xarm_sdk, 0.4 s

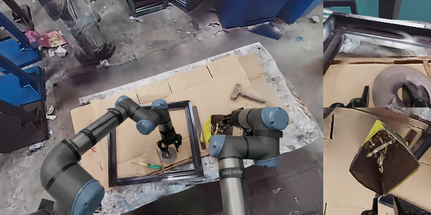R 646 -352 241, 20 26 -95, -78 62 1, 25. L 468 -155 18, -60 -38 -71, -55 84 1, 50. Camera 352 -117 1098, 32 7 -95, 22 -98 0
right.set_servo_cartesian([645.9, -352.0, 240.9, 179.7, 19.0, -128.4])
right.set_gripper_position(247)
left.set_servo_cartesian([467.7, -154.8, 18.1, 179.1, -45.0, -146.1])
left.set_gripper_position(487)

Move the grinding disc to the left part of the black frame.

right.set_servo_cartesian([645.9, -352.0, 241.0, 179.7, 19.0, -128.4])
right.set_gripper_position(244)
left.set_servo_cartesian([463.8, -157.0, 15.0, 179.0, -45.1, -145.9])
left.set_gripper_position(491)
